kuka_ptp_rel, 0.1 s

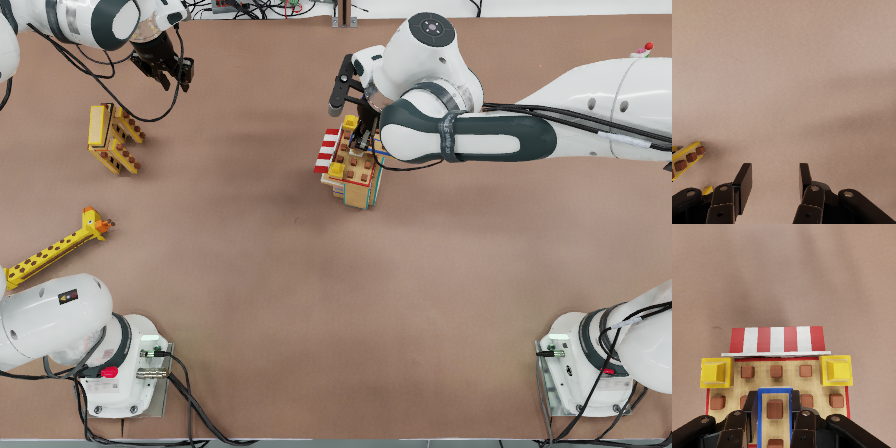R joints 38 12 11 -115 8 143 -31, 415 -13 227, 8 27 -96, 97 -26 0, 31. L joints 22 14 -36 -113 11 124 -8, 582 418 203, -1 0 -100, -19 -98 0, 44. Camera -89 23 1038, 35 1 -94, 0 -100 -1

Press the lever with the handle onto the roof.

R: PTP_REL {A1 0.01, A2 0.07, A3 0.00, A4 -0.04, A5 0.00, A6 0.10, A7 0.01}
R: GRIP(0.0)
L: GRIP(42.9)
